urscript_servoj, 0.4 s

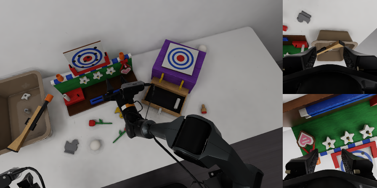R joints 46 133 -71 47 -59 -6, 482 -4 111, 98 12 -14, -7 95 31, 54. L joints 13 41 -30 -3 46 2, 199 331 209, 61 12 -79, -17 99 2, 55. Camera 130 -7 767, 37 -11 -92, -30 -96 0
servoj([0.7946, 2.3213, -1.2471, 0.8155, -1.0224, -0.0966]) # right
rq_move(117) # right
servoj([0.2319, 0.7239, -0.5274, -0.0454, 0.8035, 0.0420]) # left
rq_move(113) # left

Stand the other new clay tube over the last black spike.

servoj([0.7107, 2.1760, -1.1496, 0.6435, -0.7579, -0.3055]) # right
rq_move(112) # left
